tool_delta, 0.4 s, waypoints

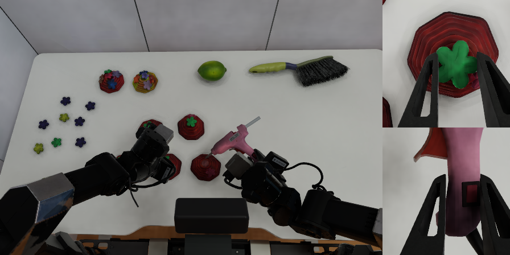R 114 714 248, -17 58 79, 60 -58 56, 24. L -116 785 267, 28 86 43, 84 0 -54, 28. Camera 846, -5 91 42, 100 5 0

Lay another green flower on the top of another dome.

R500500500501501499476 L497500503500499499515
